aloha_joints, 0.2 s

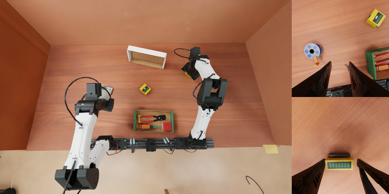R joints -3 132 104 -52 8 44, 479 -300 22, 15 -15 -98, -74 -68 -1, 75. L joints 0 64 53 -60 5 15, 234 240 150, 33 -8 -94, -25 -97 -1, 41. Camera 39 25 878, 30 0 -95, -1 -100 0
[0.002, 1.110, 0.923, -1.048, 0.086, 0.262, 0.44, -0.046, 2.311, 1.816, -0.911, 0.143, 0.760, 0.81]

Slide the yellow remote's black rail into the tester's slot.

[0.002, 1.110, 0.923, -1.048, 0.086, 0.262, 0.43, -0.043, 2.302, 1.802, -0.909, 0.141, 0.744, 0.82]
